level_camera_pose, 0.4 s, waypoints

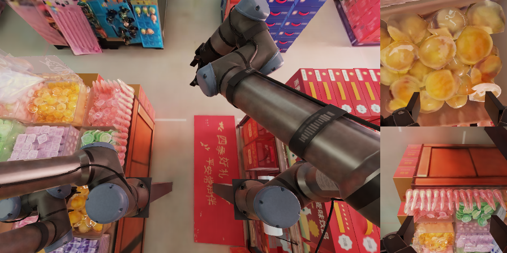R -3 541 395, -50 87 0, -1 0 -100, 87. L -597 875 -103, 2 100 -4, 17 4 98, 77. Camera 1017, -2 95 32, 100 2 0
R499635349450587500499500400087 L351719224502600496517504598077

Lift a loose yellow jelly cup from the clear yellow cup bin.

R499635349450586500499500400087 L354740220504600494527505596077
